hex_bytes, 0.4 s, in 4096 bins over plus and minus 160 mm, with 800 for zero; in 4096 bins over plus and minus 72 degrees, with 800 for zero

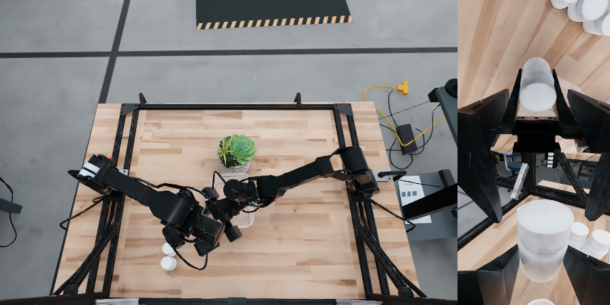R -86 918 161, -78 42 -46, -51 1 86, 42. L -90 865 159, 15 98 9, -52 0 86, 61. Camera 1045, -1 91 42, 100 1 0

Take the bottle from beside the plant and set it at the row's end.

7FC7FD801800800800A318067FF8708047F57FAAB4
